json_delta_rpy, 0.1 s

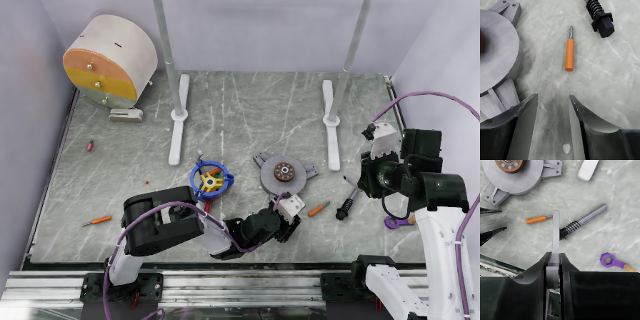R 201 -282 221, 60 23 -77, 36 -93 0, 9. L 183 -138 41, 57 -76 -32, -79 -61 2, 37. Camera -175 42 954, 51 -4 -86, -1 -100 4

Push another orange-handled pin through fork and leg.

{"right": {"grip": 0.00}, "left": {"position": {"x": 1.1, "y": -2.2, "z": -2.4}, "rotation": {"roll": 0.1, "pitch": -0.2, "yaw": -0.2}, "grip": 0.42}}
